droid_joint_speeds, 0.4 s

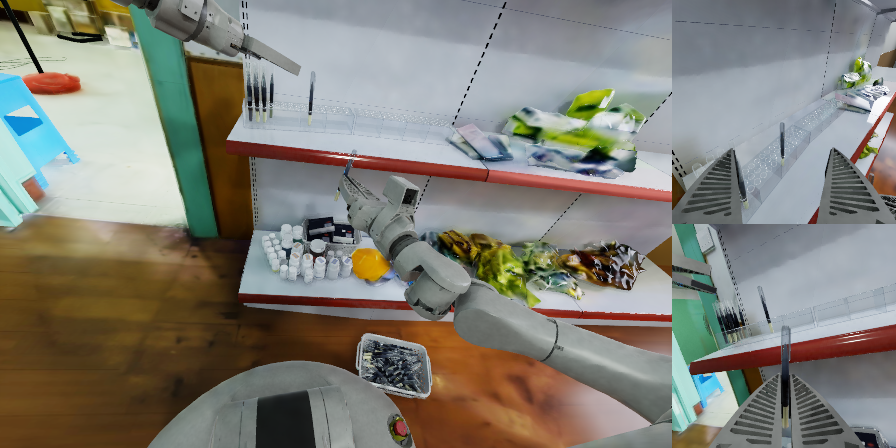R joints -60 -66 -25 -136 63 11 -38, 582 -163 704, 98 21 -6, 19 -94 -27, 8. L joints -26 38 43 -84 -58 58 -29, 727 -4 911, 53 -74 -41, -81 -59 0, 119. Base. Head -14 42. Camera 46 15 1047, 72 -23 -65, -19 -97 14

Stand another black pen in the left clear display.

[0.60, -0.15, -0.04, -0.29, 0.03, -0.67, -0.18, 1.00, 0.00, 0.00, 0.00, 0.00, 0.00, 0.00, 0.00, 0.00, 0.000, 0.000, 0.000, 0.00, 0.00]
